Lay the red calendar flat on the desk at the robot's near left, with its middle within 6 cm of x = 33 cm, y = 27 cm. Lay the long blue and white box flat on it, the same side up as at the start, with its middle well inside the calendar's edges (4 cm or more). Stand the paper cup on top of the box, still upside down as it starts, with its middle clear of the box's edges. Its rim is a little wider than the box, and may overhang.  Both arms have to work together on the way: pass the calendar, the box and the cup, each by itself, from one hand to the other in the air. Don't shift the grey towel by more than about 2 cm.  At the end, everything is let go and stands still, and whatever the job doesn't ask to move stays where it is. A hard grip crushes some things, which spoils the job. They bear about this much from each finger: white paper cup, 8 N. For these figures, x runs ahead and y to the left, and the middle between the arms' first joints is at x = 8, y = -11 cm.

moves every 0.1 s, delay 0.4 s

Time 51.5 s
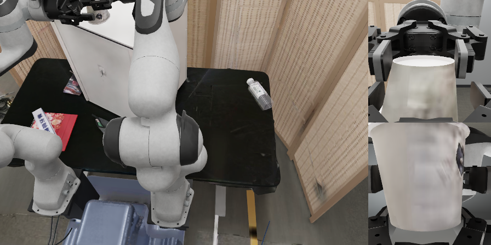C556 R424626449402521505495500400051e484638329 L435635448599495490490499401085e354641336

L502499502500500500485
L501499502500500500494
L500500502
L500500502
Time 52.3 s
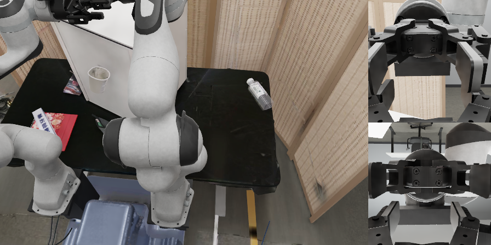C556 R424627449402520506494500400051e483638328 L439635448599495490490500400067e354641336

hold
hold
hold
hold
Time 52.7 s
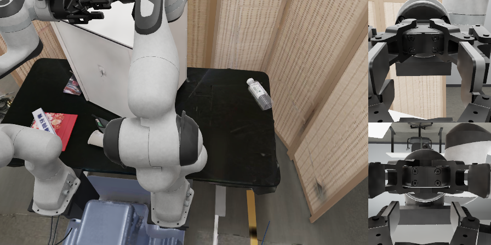C556 R424627449402520506494500400051e483638328 L439635448599495490490500400067e354641336

hold
R500500500500500500534 L494500501500500500518
R500500500500500500534 L487500501500500500518
R501500500500500500531 L470500502500500500515
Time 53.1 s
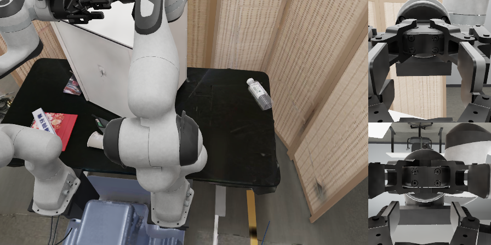C556 R424627449402521506494500400051e483638328 L439635448599495490490500400067e354641336

R501500499500500499522 L459500502500501500507
R503503489503501496513 L447501502
R504507480505501492500 L444502501
R508513462509502486500 L440505500500502500500
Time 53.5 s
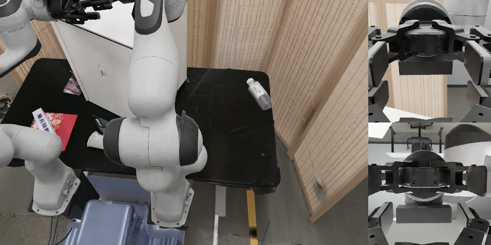C556 R424627449402521506494500400068e483639328 L436635449599495491491500400082e354641336

R511518452512501482500 L438507497500504500500
R509525449516498480500 L437510494499506499500
R504531453518495479500 L436512492499506499500
R493542468519488478500 L435513491500506499500
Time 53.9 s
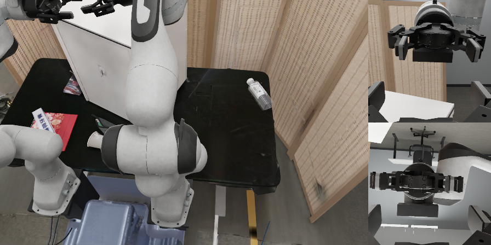C556 R426629441405531508494509401085e482643320 L411635450599494491491500400085e352640338

R485546476521483477500 L435513491500506499500
R478551485521478477500 L441517491500506499500
R476552489522477477500 L448523491500507499500
R475553489522476477500 L464536488500507499500
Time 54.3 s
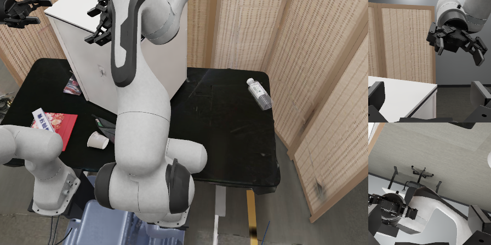C556 R427639423416553513505532406085e479653306 L388639448599492485485500401085e348638344

R476552490523476478500 L475547486499507498500
R479553494520474480500 L490557484499507498500
R482555498517472481500 L495561483499507497500
R485557506512467483500 L498550486500506498500
